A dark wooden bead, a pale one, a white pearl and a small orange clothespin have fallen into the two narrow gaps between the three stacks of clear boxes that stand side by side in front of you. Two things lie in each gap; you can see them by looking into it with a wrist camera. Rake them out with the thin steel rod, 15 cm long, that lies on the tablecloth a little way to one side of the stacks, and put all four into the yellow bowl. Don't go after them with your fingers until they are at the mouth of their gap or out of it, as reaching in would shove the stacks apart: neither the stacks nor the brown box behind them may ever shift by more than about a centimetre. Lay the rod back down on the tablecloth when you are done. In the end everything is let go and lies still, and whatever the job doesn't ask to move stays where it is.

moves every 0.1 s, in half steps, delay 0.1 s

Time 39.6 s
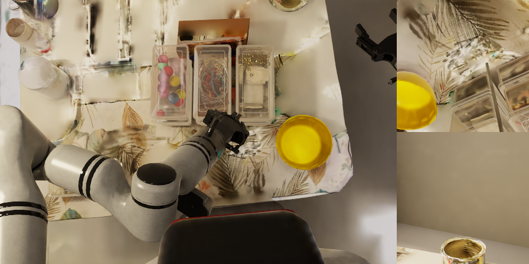C579 R566664330464529589593499538064e571655213 L502677291532583547416502554004e426617268

L505500543500492500496
L502498549500488500496
L503498553500486500496
L503498559500486500496
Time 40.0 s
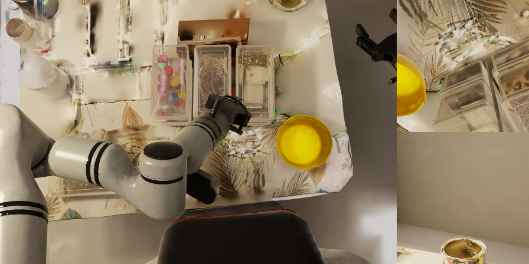C579 R566664330464529589593499538064e571655213 L502677299529583549412502548004e427617268

L504498563500486500496
L504498563500486500496
L504498561500486502496
L504498561500486502496
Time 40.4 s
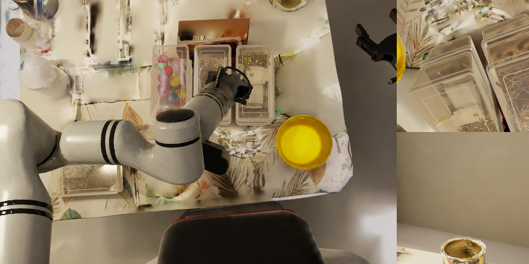C579 R566664330464529589593499538064e571655213 L501678314521583552407501537004e431615270

L503498553500488500496
L502498545500490500496
L502498531500494500496
L503498523e510504499
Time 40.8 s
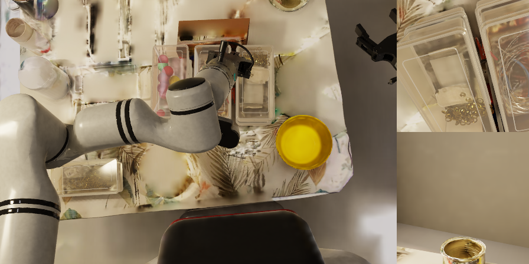C579 R566664330464529589593499538064e571655213 L501677323517583553405500530004e435614271

L503500510
L501500504
hold
hold
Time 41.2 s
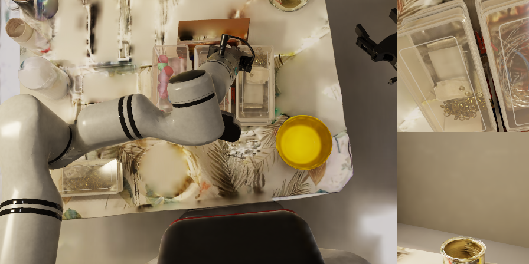C579 R566664330464529589593499538064e571655213 L501677324517583553405501530004e436614270

hold
L499500492
L499504480
L498512486
L497520496
L499518504
